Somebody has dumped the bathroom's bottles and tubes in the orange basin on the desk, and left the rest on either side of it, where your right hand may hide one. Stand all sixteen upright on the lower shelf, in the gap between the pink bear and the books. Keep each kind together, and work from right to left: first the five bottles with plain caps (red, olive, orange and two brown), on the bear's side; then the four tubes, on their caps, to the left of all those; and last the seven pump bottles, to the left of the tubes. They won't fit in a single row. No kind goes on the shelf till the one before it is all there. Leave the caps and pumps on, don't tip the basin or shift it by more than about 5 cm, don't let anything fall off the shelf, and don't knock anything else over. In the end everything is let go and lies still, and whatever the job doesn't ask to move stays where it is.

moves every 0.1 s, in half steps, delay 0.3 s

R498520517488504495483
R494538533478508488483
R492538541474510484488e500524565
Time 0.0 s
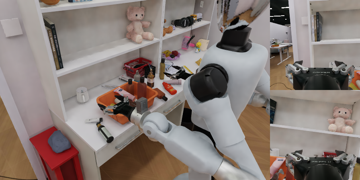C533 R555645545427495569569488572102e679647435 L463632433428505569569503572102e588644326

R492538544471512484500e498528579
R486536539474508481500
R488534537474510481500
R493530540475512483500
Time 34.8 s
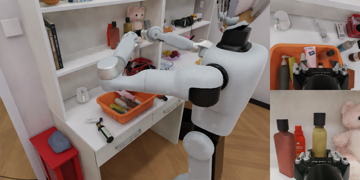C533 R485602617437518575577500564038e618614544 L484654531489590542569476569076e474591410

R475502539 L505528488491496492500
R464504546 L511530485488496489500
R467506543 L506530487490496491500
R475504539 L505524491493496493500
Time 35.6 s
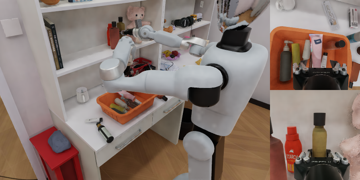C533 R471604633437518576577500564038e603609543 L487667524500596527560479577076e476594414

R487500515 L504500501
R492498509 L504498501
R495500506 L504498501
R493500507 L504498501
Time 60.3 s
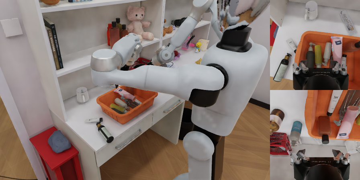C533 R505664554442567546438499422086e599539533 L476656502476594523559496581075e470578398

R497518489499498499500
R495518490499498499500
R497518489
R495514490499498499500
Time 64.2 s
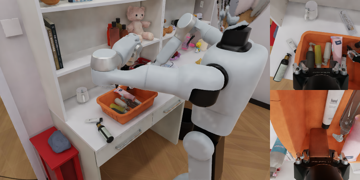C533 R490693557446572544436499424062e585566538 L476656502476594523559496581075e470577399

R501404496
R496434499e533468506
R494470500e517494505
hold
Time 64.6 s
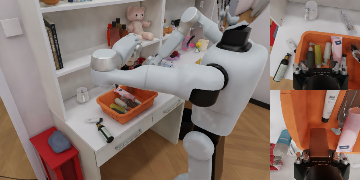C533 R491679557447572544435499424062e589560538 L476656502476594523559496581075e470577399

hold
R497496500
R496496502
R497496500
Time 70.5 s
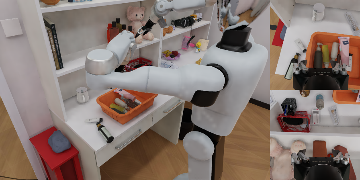C533 R511608597452575545432500426083e629531532 L469649491476594523559496580075e468573386

R534526501495496493500e507488490
R530526506495496493500e499484489
R540536507495492487500
R553552513494494486500
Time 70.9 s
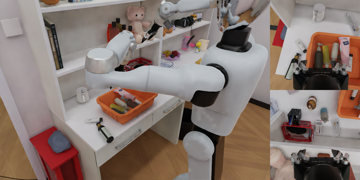C533 R521617597455581538436501423083e635532533 L469649491476594523559496580075e468572385

R533532511495498493500
R533532508494496492500e485484489
R540540509494492489500e480480487
R553550519495494485500
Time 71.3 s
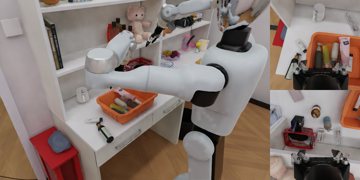C533 R529625598460586533440504420083e635531532 L469649491476594522559496580075e468572385

R532530513497498492500
R529532510495496493500e477488493
R539542511494494489500e467486492
R555552520495494485500
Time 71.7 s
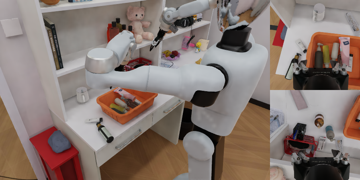C533 R537633599466590528445504417083e632530531 L469649491476594522559496580075e468572385

R530530514497496492500
R530534511497496492500e466494496
R537542512494494489500e453492495
R555556517494494483500
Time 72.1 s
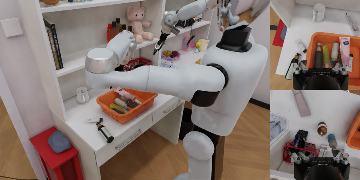C533 R544642600471593522449505414083e627530531 L469649491476594522559496580075e468572385

R532532516498496490500
R529532510497496492500
R537542512494494489500e463512505
R549556515492494485500e457520509
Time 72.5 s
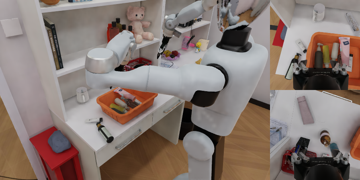C533 R552650602478596517453505412082e621531532 L469649491476594522559496580075e468572385

R532532516498496490500
R529530513497496492500
R537542512494492489500
R549556515492492485500
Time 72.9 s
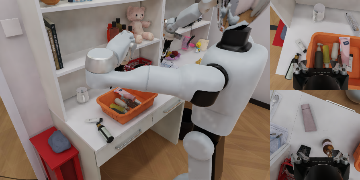C533 R559659603485598512457505410082e616534534 L469649491476594522559496580075e468572385

R529532513495496493500
R529530513497496492500
R539540514494492489500
R550556513492492485500
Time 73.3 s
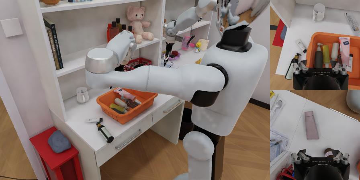C533 R567667604493600507462503408082e612540537 L469649491476594522559496580075e468572385

R529532513497496492500
R525530512498494493500
R529532513497492492500
R536540508494494489500
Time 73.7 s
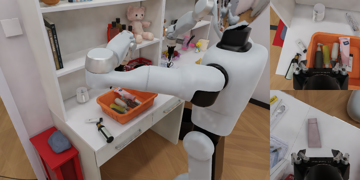C533 R575676606500600502467502406082e609546539 L469649491476594522559496580075e468572385

R519522509497498494500e503526511
R513516509498498496500e509522511
R513516506498496496500
R514518505
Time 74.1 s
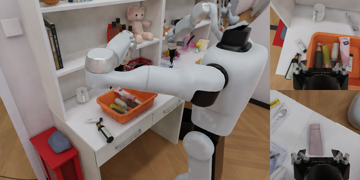C533 R581682607507600499471501404082e607551541 L469649491476594522559496580075e468572385

R512514505499498499500
R509508505
R510508507500498497500
R509510505498498496500
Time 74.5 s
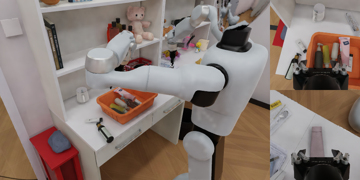C533 R583685608509600497473500404082e607555543 L469649491476594522559496580075e468572385

R509512505
R509510505500498497500e507514507
R506504505e512510505
hold
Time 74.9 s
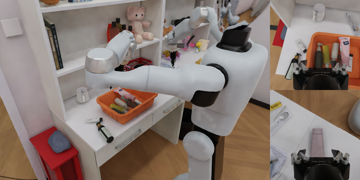C533 R585687608511599496473499404082e606557543 L469649491476594522559496580075e468572385

hold
hold
hold
R504530498
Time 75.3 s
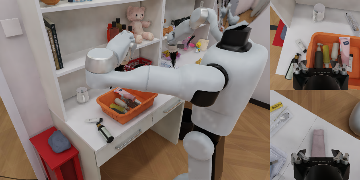C533 R586687609512599496474500403082e607559544 L469649491476594522559496580075e468572385

R508560494499498501500
R509560490
R508554497
R504558501
R508558497
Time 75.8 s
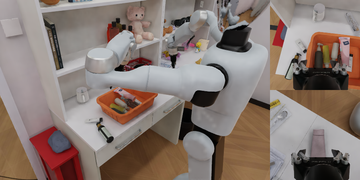C533 R588696607512599495475499403082e607564545 L469649491476594522559496580075e468572385

R507550498
R501538501
R503534500
R501528501
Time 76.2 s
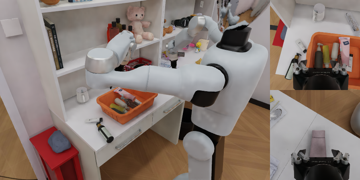C533 R589706607512599496475499403082e606571547 L469649491476594522559496580075e468572385

R501524501
R499514501501500501460
R499504501501500501460
R497500500499500501460
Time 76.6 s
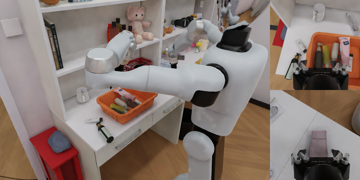C533 R590712607512599496475499403082e605575547 L469649491476594522559496580075e468572385

R497500500499500501475
R499500501501500501476
R499500501501500501476
R499488499
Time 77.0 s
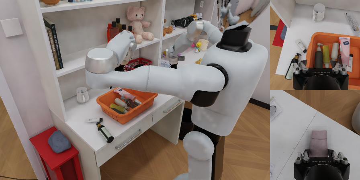C533 R590713607511599495475498403055e606576547 L469649491476594522559496580075e468572385

R497476500
R499454504
R499440501
R497422503
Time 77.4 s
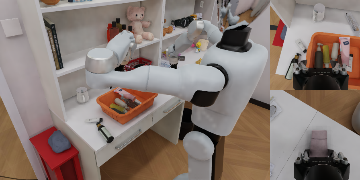C533 R589711607511599496475498403054e606574547 L469649491476594522559496580075e468572385

R496410502
R497442503
R499480501
R504502496
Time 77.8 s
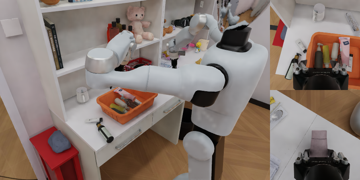C533 R589697607511599495475498403054e608566546 L469649491476594522559496580075e468572385

hold
hold
hold
R477480493508504510490
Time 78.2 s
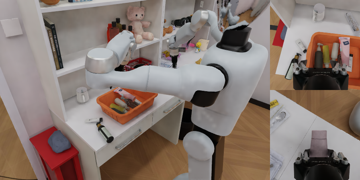C533 R589694607511599496475498403054e611559545 L469649491476594522559496580075e468572385

R453460484512506522490
R425442467513506531490
R416440461516508533490
R406436455517508535490
R404436451516506533490
R401438448516504533490e550458478
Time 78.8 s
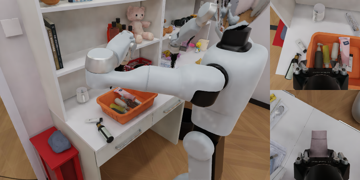C533 R576685605493599508469505405054e621550543 L469649491476594522559496580075e468572385

R401438448517506532490e540466480
R407440448517506529490
R404442445517504529490
R404440445517504529490
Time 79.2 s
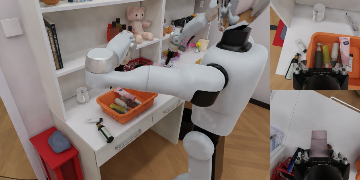C533 R557672597471593523461510408054e632542539 L469649491476594522559496580075e468572385

R405440444517506529490
R405438444517506529490
R407440439515504528490
R408438441517504526490e482508508
